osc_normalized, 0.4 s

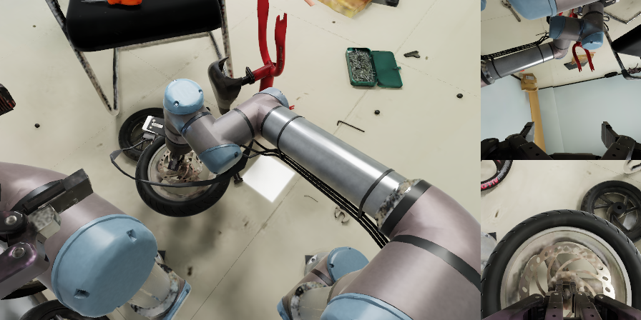R 280 164 257, 6 24 -97, 98 -19 2, 11. L 9 106 785, 77 -60 -22, 64 75 20, 88. Camera -95 -36 939, 49 3 -87, 3 -100 -1

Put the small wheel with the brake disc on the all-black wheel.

[0.095, 0.127, -0.002, -0.009, -0.074, 0.013, 1.00, 0.000, 0.000, 0.000, 0.000, 0.000, 0.000, -1.00]
